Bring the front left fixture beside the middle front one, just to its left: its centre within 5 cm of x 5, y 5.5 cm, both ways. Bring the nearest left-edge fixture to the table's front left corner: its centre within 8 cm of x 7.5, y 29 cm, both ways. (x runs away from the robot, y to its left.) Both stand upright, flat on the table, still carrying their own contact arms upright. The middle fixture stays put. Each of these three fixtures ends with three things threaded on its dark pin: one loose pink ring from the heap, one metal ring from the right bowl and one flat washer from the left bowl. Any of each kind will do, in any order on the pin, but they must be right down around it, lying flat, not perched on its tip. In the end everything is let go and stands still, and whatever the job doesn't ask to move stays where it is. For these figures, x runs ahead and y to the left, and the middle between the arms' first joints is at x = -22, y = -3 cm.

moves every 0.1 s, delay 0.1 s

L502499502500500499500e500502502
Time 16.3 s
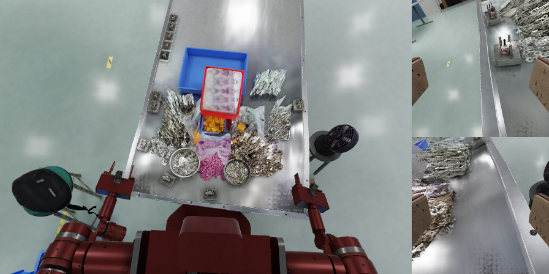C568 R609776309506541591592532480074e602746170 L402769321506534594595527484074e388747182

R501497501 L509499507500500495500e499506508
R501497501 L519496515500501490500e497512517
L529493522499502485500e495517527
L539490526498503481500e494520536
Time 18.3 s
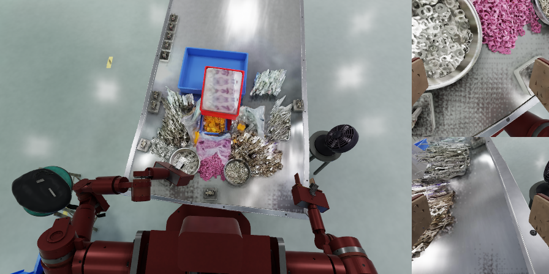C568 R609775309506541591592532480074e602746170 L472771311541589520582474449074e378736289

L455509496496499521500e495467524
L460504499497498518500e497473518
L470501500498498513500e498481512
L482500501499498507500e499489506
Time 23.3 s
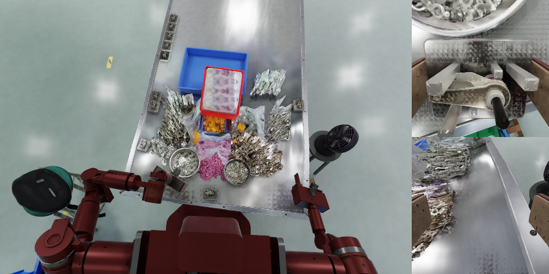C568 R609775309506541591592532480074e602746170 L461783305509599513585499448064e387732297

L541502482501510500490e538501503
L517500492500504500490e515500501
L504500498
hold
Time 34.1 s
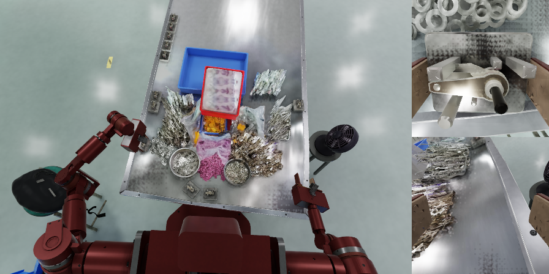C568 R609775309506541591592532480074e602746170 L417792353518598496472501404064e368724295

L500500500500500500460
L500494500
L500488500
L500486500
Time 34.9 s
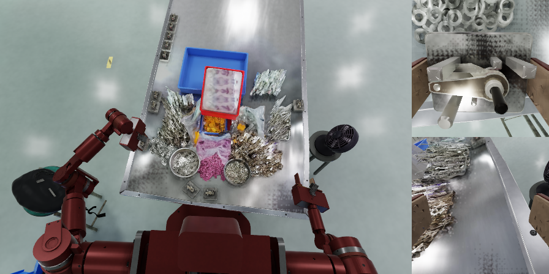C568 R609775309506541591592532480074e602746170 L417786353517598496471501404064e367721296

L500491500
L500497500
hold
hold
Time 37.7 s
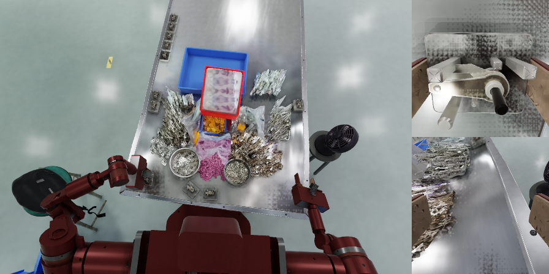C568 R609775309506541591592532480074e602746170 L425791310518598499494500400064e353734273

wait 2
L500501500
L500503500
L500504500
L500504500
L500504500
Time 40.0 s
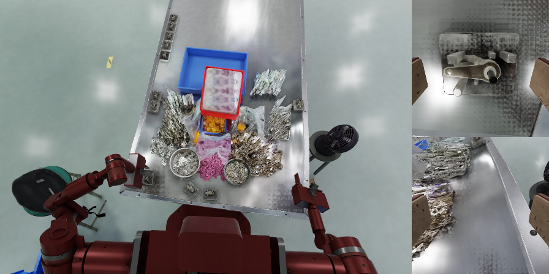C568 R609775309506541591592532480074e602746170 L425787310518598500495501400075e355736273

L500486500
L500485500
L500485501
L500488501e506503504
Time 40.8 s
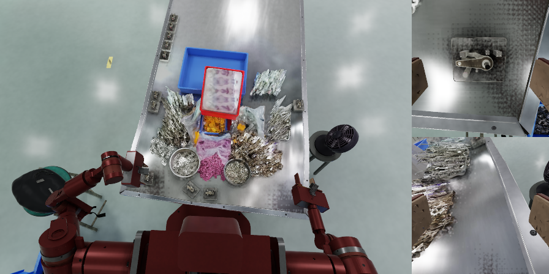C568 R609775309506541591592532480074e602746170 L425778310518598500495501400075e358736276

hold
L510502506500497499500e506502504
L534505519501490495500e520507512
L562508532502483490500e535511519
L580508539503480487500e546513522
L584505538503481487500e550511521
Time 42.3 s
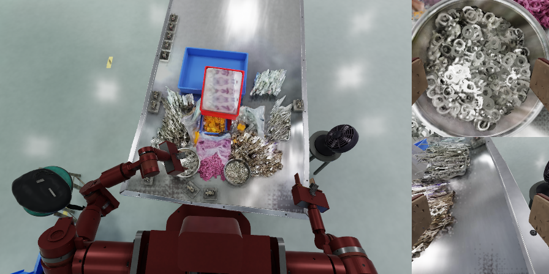C568 R609775309506541591592532480074e602746170 L470782329539591514534500406063e383742286

L501500502500500500466
L500500500500500500478
L500500500500500500492
hold
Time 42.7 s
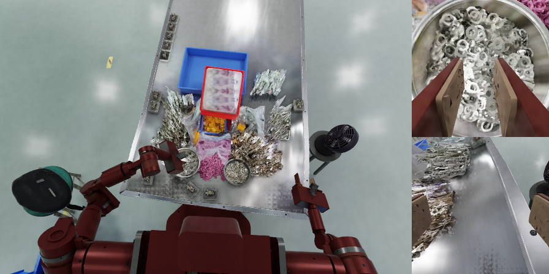C568 R609775309506541591592532480074e602746170 L470782329538591514534500406019e384741287

hold
hold
L503504505500501501500e503497504
L510512515499503503500e512491514
L514516523499503505500e519486521
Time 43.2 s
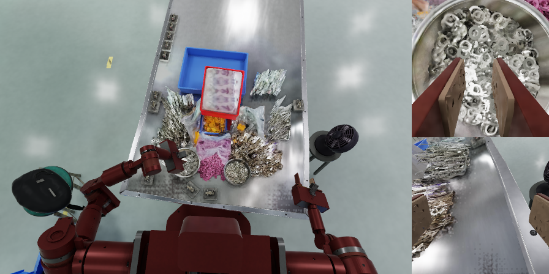C568 R609775309506541591592532480074e602746170 L470783330538592514534501406018e384741287

L511511520500502504500e517487517
L506504510e508494508
L502501502
hold
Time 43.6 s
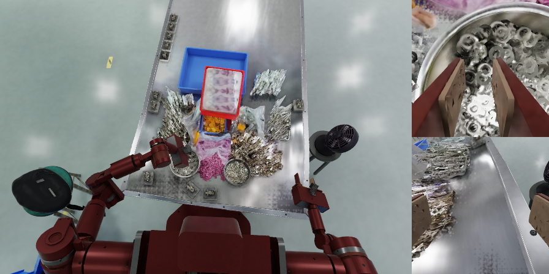C568 R609775309506541591592532480074e602746170 L474787337533593512530502405018e390737293

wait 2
L501501500
L501502499
L501502498
L502503498
L502502499
L501502499
L500504499
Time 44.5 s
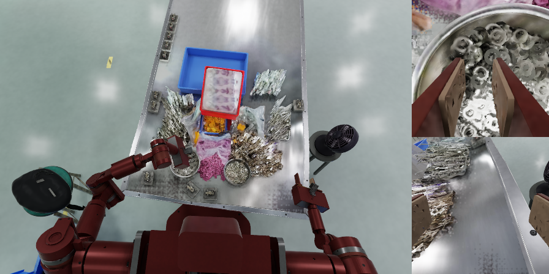C568 R609775309506541591592532480074e602746170 L475788337534593512530502405018e390737293

L500503500
L500502500
L500502500
hold
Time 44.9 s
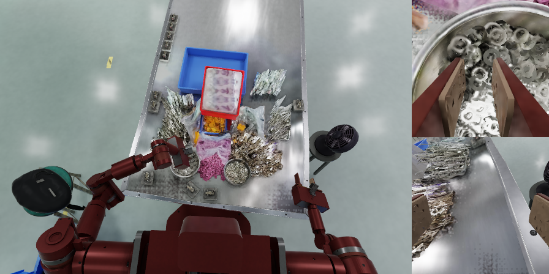C568 R609775309506541591592532480074e602746170 L475789336534593512530501405018e391737293

hold
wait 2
L500502500
L499503501
L499503500
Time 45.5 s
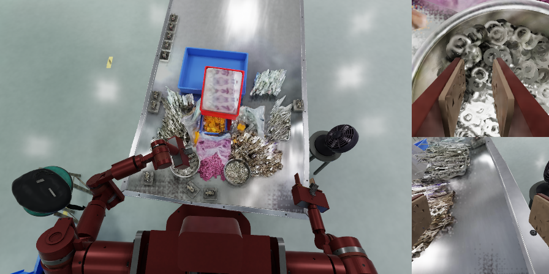C568 R609775309506541591592532480074e602746170 L475790337534593512530501405018e391737293

L500503500
L500503500
L500503500
hold
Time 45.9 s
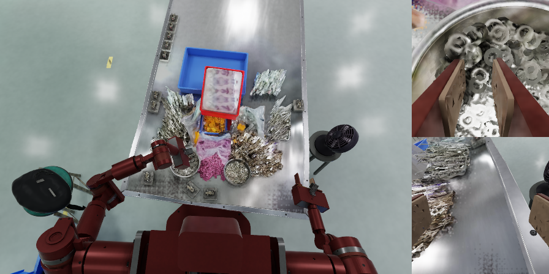C568 R609775309506541591592532480074e602746170 L476791337534593512530502405018e391738292

hold
hold
hold
L500501499500500500489
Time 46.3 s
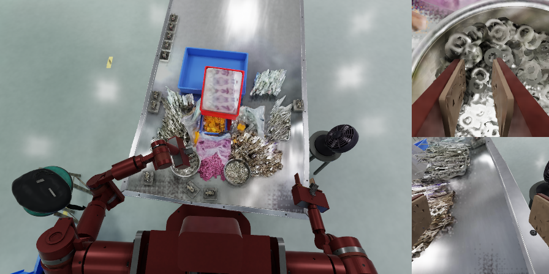C568 R609775309506541591592532480074e602746170 L476791337535593513530502405018e391738292

L500500500500500500489
L499501499500500500495
L500501499500500500495
L500501499499500500495
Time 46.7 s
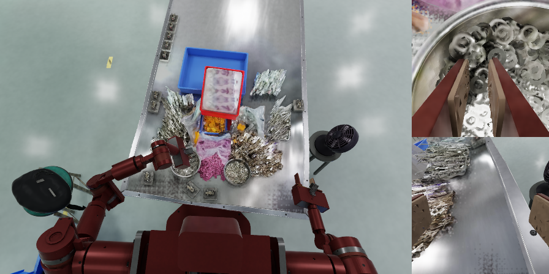C568 R609775309506541591592532480074e602746170 L476791337535593513530503405012e391738292

L500498500
L500496500
L499492500
L500487500
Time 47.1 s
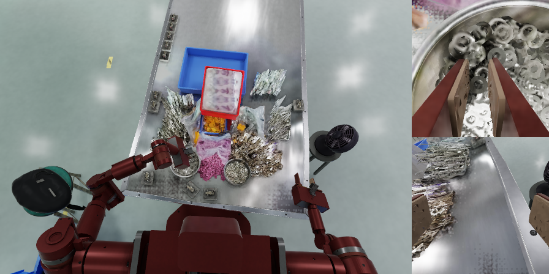C568 R609775309506541591592532480074e602746170 L475790337534593512530501405012e390738293

L500487500
L500493501
L500498501
hold
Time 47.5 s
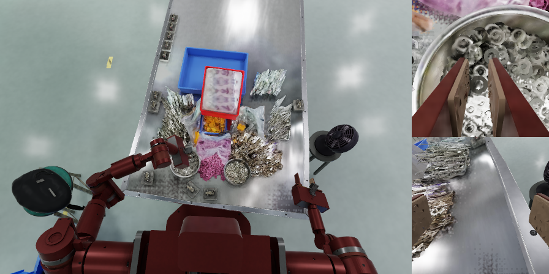C568 R609775309506541591592532480074e602746170 L475787337534593512530501405012e390737293

hold
L493499497e493501497
L474497489499502499490e475503490
L450494478497505499490e454503480
L432490467497508499490e439500470
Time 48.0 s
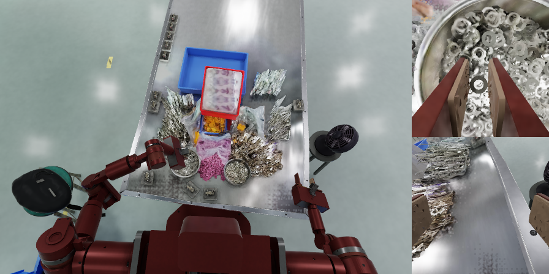C568 R609775309506541591592532480074e602746170 L468785334535593510527500404012e383737291

L424485459499510499490e431495460
L425482454500511500490e432489455
L433481453501510502490e441485456
L447483459501509503490e455484463
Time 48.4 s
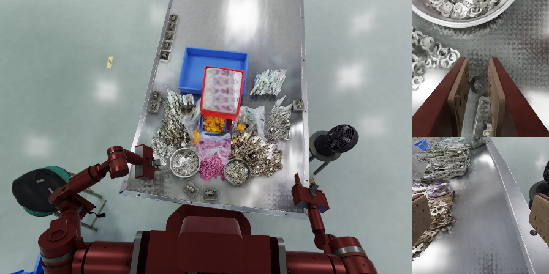C568 R609775309506541591592532480074e602746170 L438778317537593504511499401012e357734277

L468489474501506502490e473488476
L488496490e490495490
L497500498
hold
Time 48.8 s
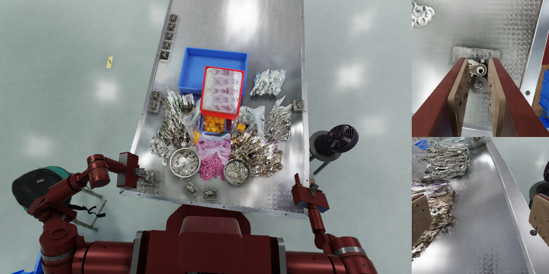C568 R609775309506541591592532480074e602746170 L426775309534594502505501400012e346730268

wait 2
L502504500e502502500
L507513500e505506499
L507515500e505506499
L504508499e503503499
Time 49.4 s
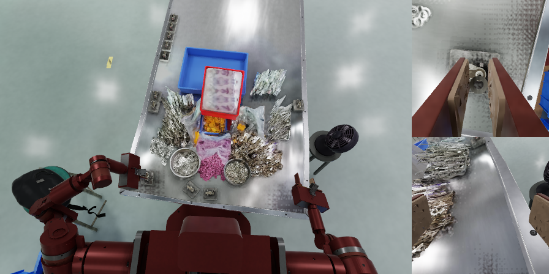C568 R609775309506541591592532480074e602746170 L427778309535594502505501400012e346731268

L501502500
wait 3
L500501500
L500503500
L500503500
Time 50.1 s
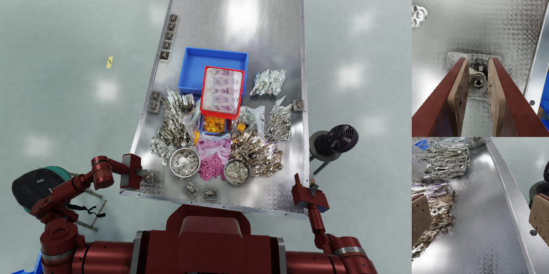C568 R609775309506541591592532480074e602746170 L428779309535594502505501400012e347732268

L499503500
L500502500
Le504505499
Le503505499
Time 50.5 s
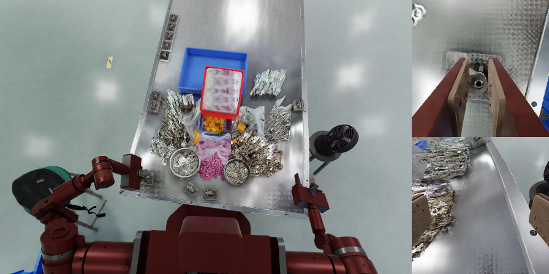C568 R609775309506541591592532480074e602746170 L428780309535594502504501400012e347733267

hold
hold
hold
L498500501
L497500501
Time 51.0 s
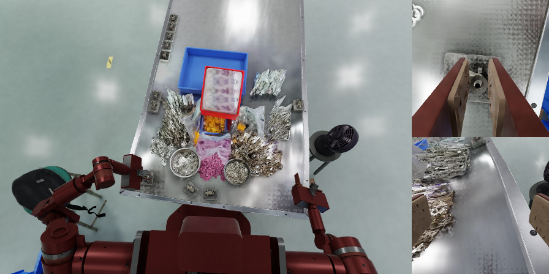C568 R609775309506541591592532480074e602746170 L428780309535594502504501400012e348734267

L499502501
L500503500
L500503500
L500504500e505508496
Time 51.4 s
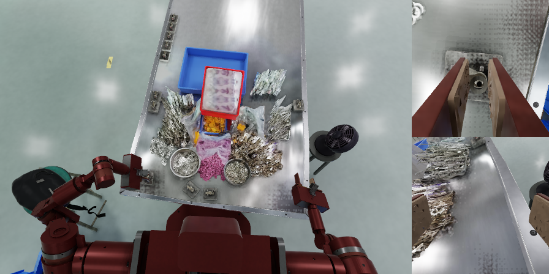C568 R609775309506541591592532480074e602746170 L427781309535594502504500400012e348734266

L500504500e506509496
L501504499
L500502500
hold
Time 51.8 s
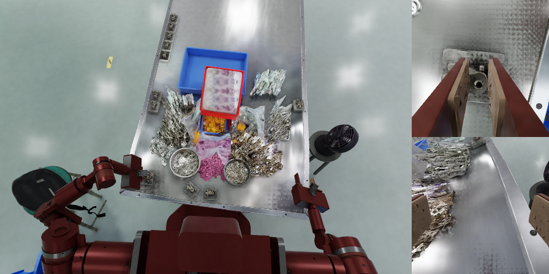C568 R609775309506541591592532480074e602746170 L427783309535594502504500400012e349736265

hold
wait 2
L500500500500500500514
L500500500500500500507
hold
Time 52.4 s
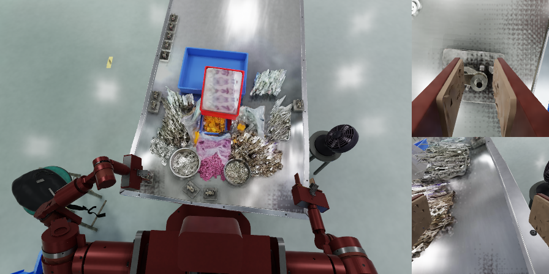C568 R609775309506541591592532480074e602746170 L427783309535594502504500400020e349736265

hold
hold
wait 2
L500494500
L500488500
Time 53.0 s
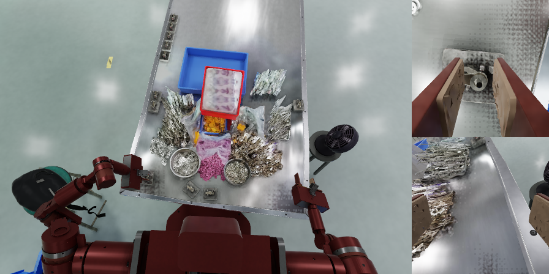C568 R609775309506541591592532480074e602746170 L427782309535594502504500400019e349736265

L500486500
L500486500
L500486500
L500485500e505502506
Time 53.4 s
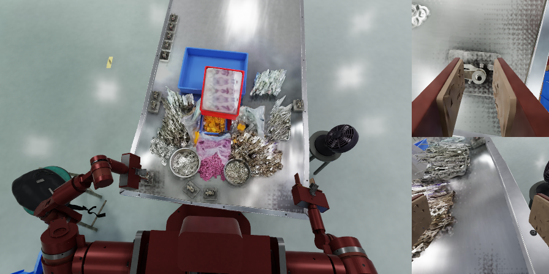C568 R609775309506541591592532480074e602746170 L427777309534594502504501400019e349735267

L500489500e506504504
L501496500
hold
hold
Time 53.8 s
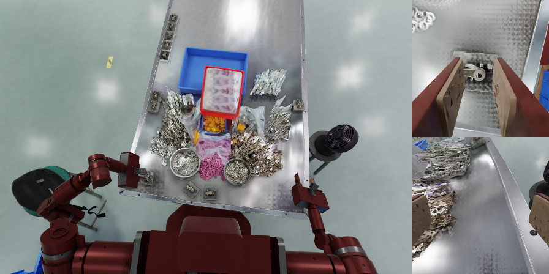C568 R609775309506541591592532480074e602746170 L427774309534594502504501400019e351736269

hold
L505502505500498500500e504502503
L520509517499492498500e515508510
L538517530499485497500e530514518
L555523538499481496500e543518523
L567524542500480495500e552518525
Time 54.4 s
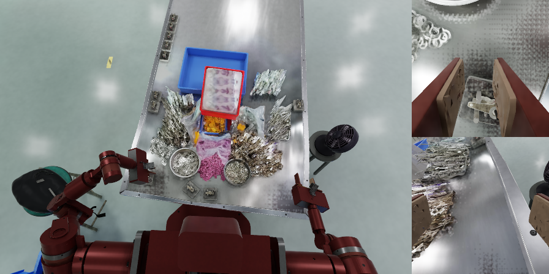C568 R609775309506541591592532480074e602746170 L438779317537593506521498402019e360739273

L574522541502480496500e558515524
L575518535503482496500e559511521
L569512528504485496500e554507516
L556506520504489497500e543504511
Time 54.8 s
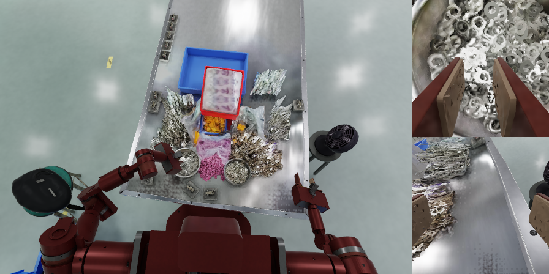C568 R609775309506541591592532480074e602746170 L469788332539590519549498413019e382745282

L535502510503495498500e527501506
L514500503e510501502
L502500501
hold
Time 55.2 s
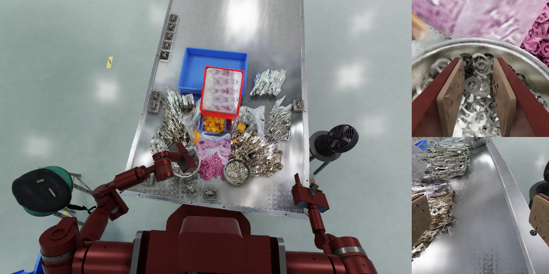C568 R609775309506541591592532480074e602746170 L482789335540588525554499416019e393746284

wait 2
L499501501
L499502501
L499502501
L498503502
L498503502
